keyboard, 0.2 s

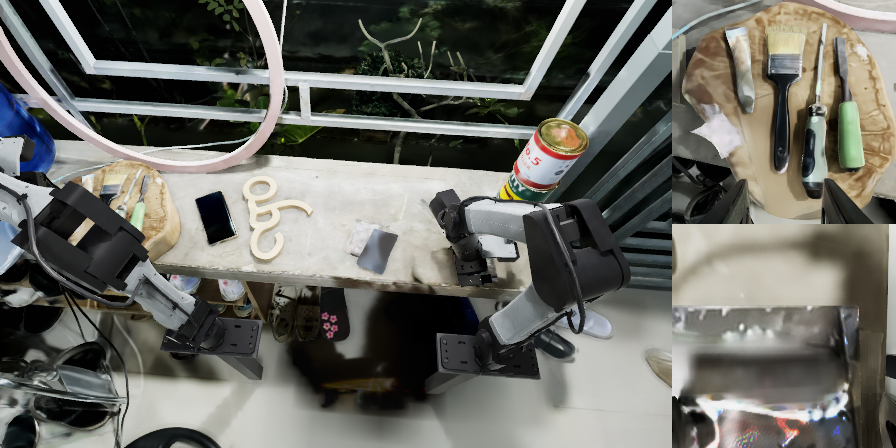R 343 829 375, 46 89 3, -1 4 -100, 98. L -563 596 417, -4 82 56, 99 -3 10, 36. Camera 845, 0 86 51, 100 0 0

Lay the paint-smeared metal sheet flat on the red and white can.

R> s2
